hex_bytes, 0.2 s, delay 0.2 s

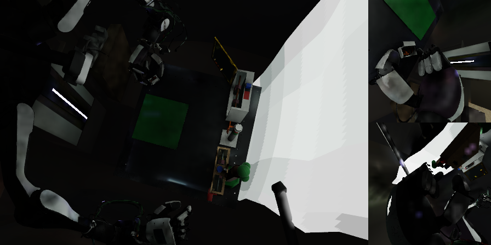R -7 978 -21, 55 35 75, -72 65 23, 26, tips 19 98 73, 20 47 77, 16 74 8, 35 72 0, 51 73 -14. L -140 1146 507, 32 82 -47, -83 0 -56, 53, tips 32 -108 71, 30 -29 73, 21 -72 11, 36 -69 -3, 50 -67 -14. Camera 1162, 0 97 26, 100 0 0

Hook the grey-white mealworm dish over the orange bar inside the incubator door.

800800800800800800A868008008008008008008008008008008008008008008007FF8037FC7F77FF80197B8028177FD8017F37FD800800800800800800800800800
